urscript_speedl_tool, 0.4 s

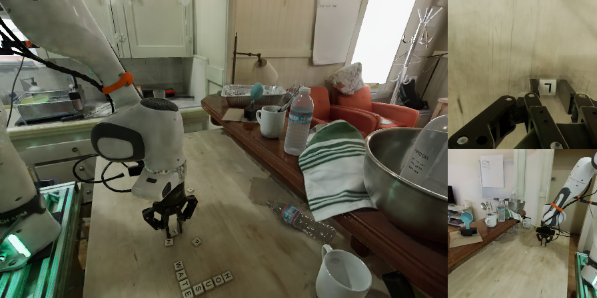R -121 463 418, 0 100 0, 88 0 47, 29. Camera 477, 1 46 89, 100 -3 0

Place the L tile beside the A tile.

speedl(in_tool([-0.001, 0.000, 0.001, 0.00, 0.00, 0.00]), a=5)
rq_move(170)
